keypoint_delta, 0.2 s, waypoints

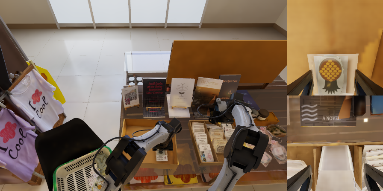R 449 777 506, -5 94 34, 100 4 2, 72. L 112 837 357, 2 99 10, 100 -2 0, 60. Camera 876, 1 74 67, 100 -2 0

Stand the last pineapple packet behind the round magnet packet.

R507448471489483521478502508 L500440513502497501515503493
